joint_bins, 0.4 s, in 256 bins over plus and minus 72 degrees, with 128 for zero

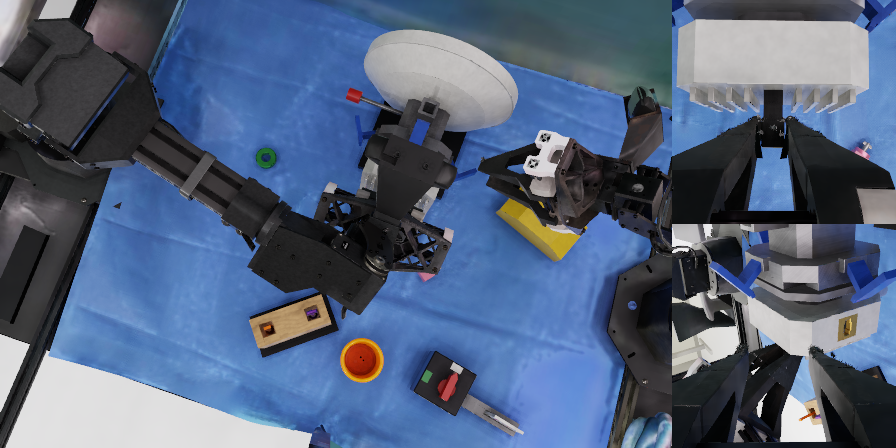R joints -12 -28 46 7 15 83, 58 -107 252, 13 84 -52, -9 -52 -85, 31. L joints -14 24 -17 -145 -89 77, 0 -6 190, 58 -4 -81, -8 -100 0, 12. Camera -185 8 911, 19 6 -98, 31 -95 0

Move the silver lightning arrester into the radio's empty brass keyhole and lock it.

132 128 133 125 117 134 161 122 130 124 127 123 125 0
